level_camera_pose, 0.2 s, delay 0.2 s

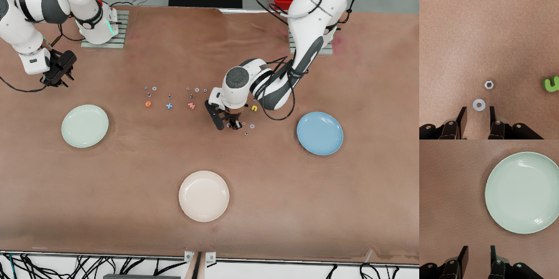R -545 859 520, 1 100 0, -49 0 -87, 32. L 96 997 407, 0 100 0, -44 0 90, 32. Camera 1033, 1 95 31, 100 -1 0
R364715380501600500451500413032 L524749352500600500456500590032

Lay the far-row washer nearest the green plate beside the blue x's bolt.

L524753351500600500456500590032
